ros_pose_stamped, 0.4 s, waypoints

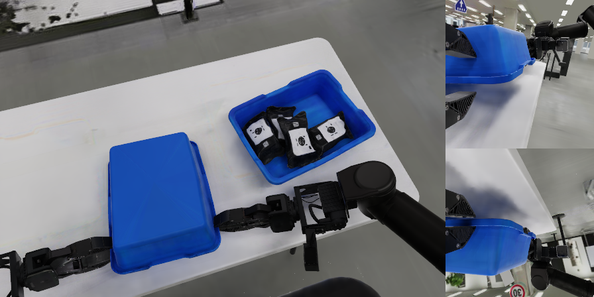R 330 -49 65, 20 95 -24, 24 19 95, 12. L 346 195 68, 7 -97 -22, -19 21 -96, 47. Camera 129 8 826, 44 -14 -89, -30 -95 0
right_pose: {position: {x: 0.3299, y: -0.0493, z: 0.0653}, orientation: {x: 0.159, y: 0.772, z: 0.616, w: 0.006}}
right_gripper: {position: 0.0121}
left_pose: {position: {x: 0.3458, y: 0.1953, z: 0.0683}, orientation: {x: 0.095, y: -0.776, z: 0.622, w: 0.032}}
left_gripper: {position: 0.0473}

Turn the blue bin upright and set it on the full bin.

right_pose: {position: {x: 0.3307, y: -0.0486, z: 0.0654}, orientation: {x: 0.159, y: 0.771, z: 0.616, w: 0.009}}
right_gripper: {position: 0.0000}
left_pose: {position: {x: 0.3463, y: 0.1971, z: 0.0709}, orientation: {x: 0.106, y: -0.759, z: 0.642, w: 0.036}}
left_gripper: {position: 0.0229}
